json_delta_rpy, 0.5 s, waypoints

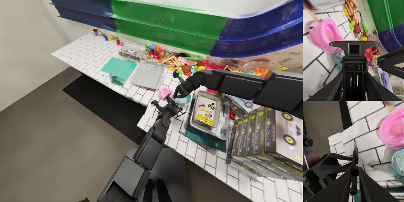R 525 -105 179, -5 48 -88, 67 -64 -39, 13. L 501 -89 130, 86 -43 -29, 5 -49 87, 35. Base. Camera 222 28 645, 50 1 -87, 1 -100 0

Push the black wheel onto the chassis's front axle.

{"right": {"position": {"x": -3.3, "y": 12.4, "z": -9.8}, "rotation": {"roll": 0.7, "pitch": -0.3, "yaw": 0.6}, "grip": 0.00}, "left": {"position": {"x": -0.9, "y": 1.2, "z": -2.1}, "rotation": {"roll": 0.3, "pitch": 0.4, "yaw": 0.2}, "grip": 0.00}}
